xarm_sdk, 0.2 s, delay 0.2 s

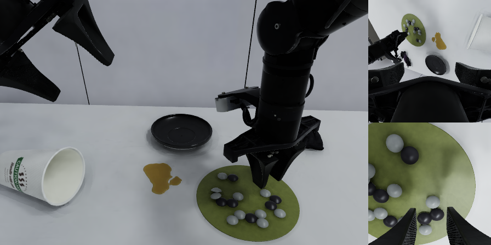R 343 -143 41, -2 -1 -100, 48 -88 0, 28. L 351 124 203, 20 -59 -78, 21 81 -55, 100. Camera 10 -10 337, 86 -1 -52, 0 -100 1
right.set_servo_cartesian([343.4, -143.1, 41.5, 179.9, 1.4, 28.7])
right.set_gripper_position(240)
left.set_servo_cartesian([350.9, 124.1, 203.4, -144.7, 16.7, 176.8])
left.set_gripper_position(850)

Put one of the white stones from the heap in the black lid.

right.set_servo_cartesian([341.9, -145.0, 15.3, 179.9, 1.1, 28.4])
right.set_gripper_position(237)
